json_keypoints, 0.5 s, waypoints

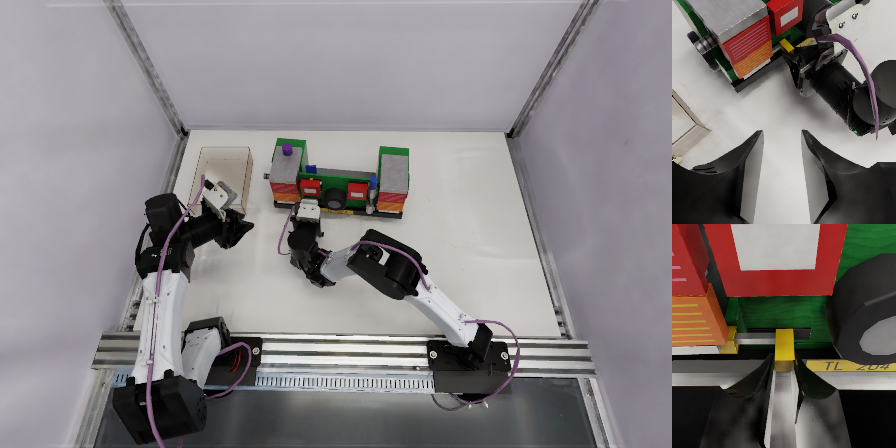R 393 93 58, 99 -10 0, -10 -99 1, 14. L 258 237 218, 68 -65 -34, -69 -72 0, 32. Camera -173 12 956, 50 1 -87, 2 -100 -1
{"right": {"points": [274.1, 105.8, 57.6, 395.3, 110.2, 57.4, 391.7, 76.5, 57.7]}, "left": {"points": [176.8, 314.9, 259.0, 239.9, 218.0, 217.7, 276.1, 255.4, 217.9]}}

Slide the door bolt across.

{"right": {"points": [274.0, 116.1, 64.2, 394.4, 114.7, 66.7, 392.5, 94.8, 65.2]}, "left": {"points": [176.8, 315.0, 259.1, 239.8, 217.9, 217.9, 276.3, 255.8, 218.0]}}
